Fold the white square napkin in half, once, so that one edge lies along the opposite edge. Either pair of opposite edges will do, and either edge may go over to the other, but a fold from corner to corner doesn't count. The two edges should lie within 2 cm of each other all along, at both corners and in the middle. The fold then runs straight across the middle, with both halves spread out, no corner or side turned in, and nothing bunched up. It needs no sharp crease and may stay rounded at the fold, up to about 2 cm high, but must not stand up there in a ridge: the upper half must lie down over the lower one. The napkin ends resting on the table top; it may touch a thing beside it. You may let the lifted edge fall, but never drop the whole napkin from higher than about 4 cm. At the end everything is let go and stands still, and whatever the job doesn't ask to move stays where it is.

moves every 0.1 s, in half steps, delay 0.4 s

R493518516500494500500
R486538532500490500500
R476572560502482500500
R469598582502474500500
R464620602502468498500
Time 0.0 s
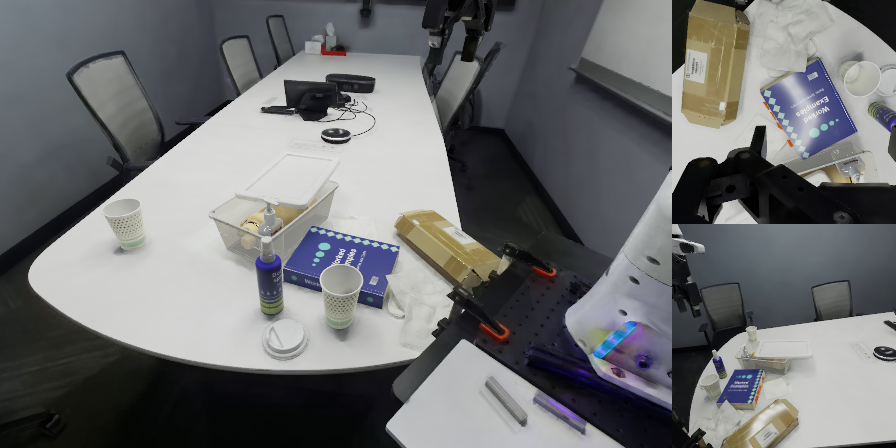C535 R547528399500600494425496434087e631443318

R460632611500464498500
R455638614501464496500
R451636617501462496500
R447634618501462496460
R445634618502462498460
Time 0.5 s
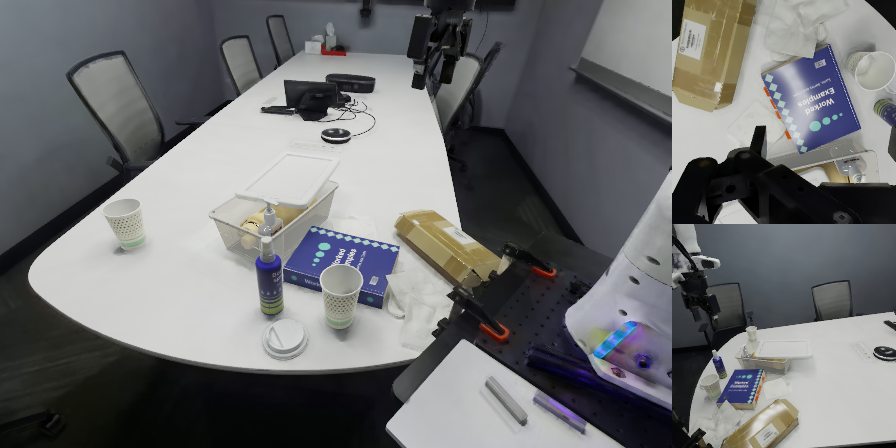C535 R543542409498600496433496426087e622441327

R445636618502462498460
R445640616502462500461
R445642614500464500470
R447644614500464500479
R449646615500464502489
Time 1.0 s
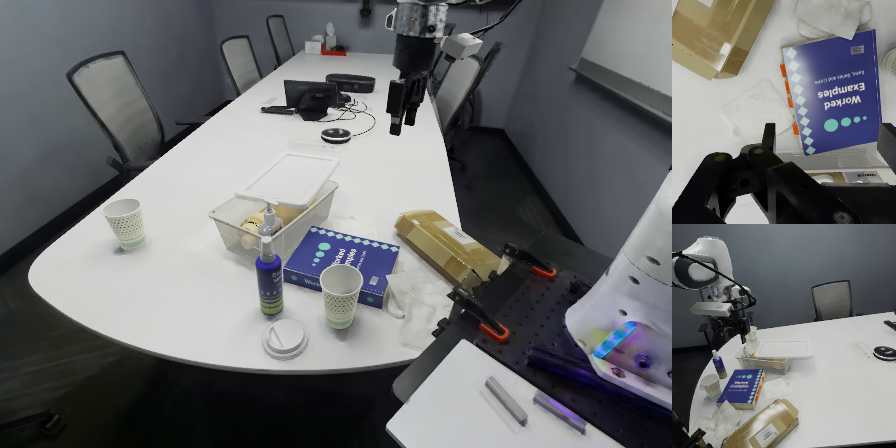C535 R537567427500600497451497413070e602442349

R447648616502464502500
R446650612501464504500
R443652608501464504500
R444648602501466504500
R447642597501468504500
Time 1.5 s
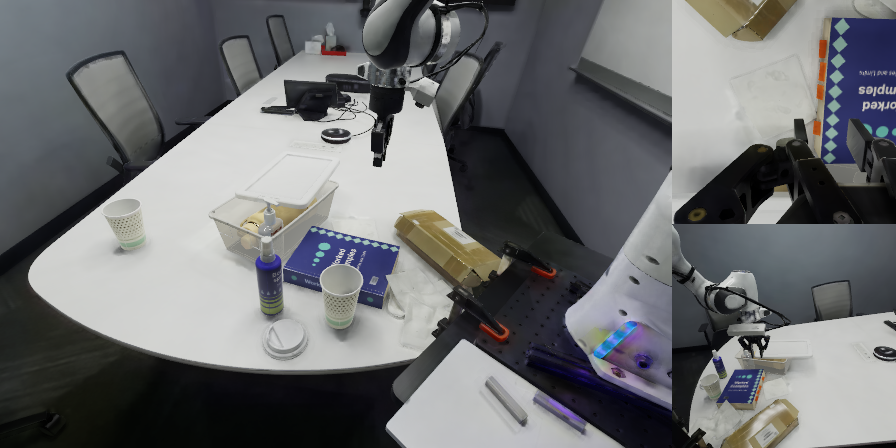C535 R530592445502600498472499404036e583454370

R451628588501470504500
R456612581501472504500
R462588570503478503500
R468568560503482503500
R475542544503488503500
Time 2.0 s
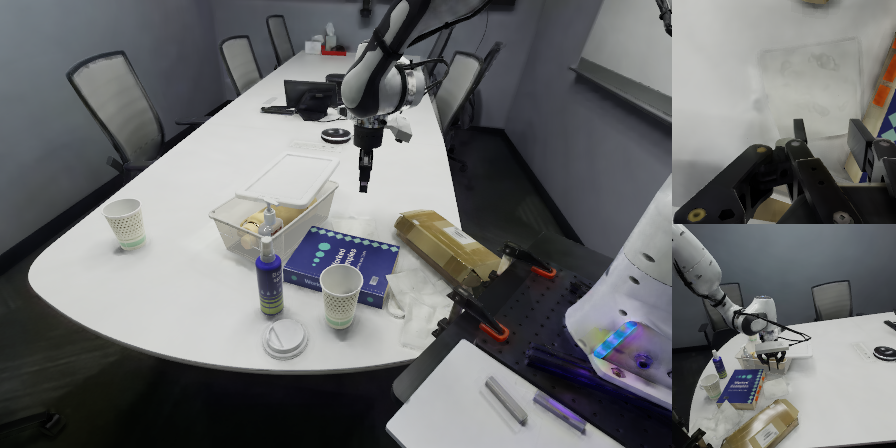C535 R524618460503600499492499400036e571474387

R480522533503492503500
R485508524503494503500
R487500517501494504500
R489498515
R491500514
